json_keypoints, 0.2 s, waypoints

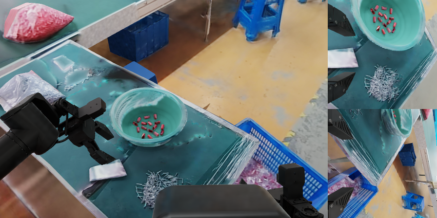R 365 -227 113, 79 14 -60, 16 -99 -2, 108. L 470 239 118, 11 -46 -88, -98 -20 -2, 86. Camera -26 47 862, 67 2 -74, 0 -100 -2
{"right": {"points": [270.1, -243.5, 185.3, 354.2, -163.5, 114.6, 374.9, -289.6, 112.1]}, "left": {"points": [456.3, 294.1, 223.5, 418.2, 229.0, 116.2, 521.7, 249.9, 118.8]}}

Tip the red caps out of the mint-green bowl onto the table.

{"left": {"points": [459.5, 266.4, 244.2, 430.6, 205.3, 131.7, 534.6, 219.9, 147.1]}}
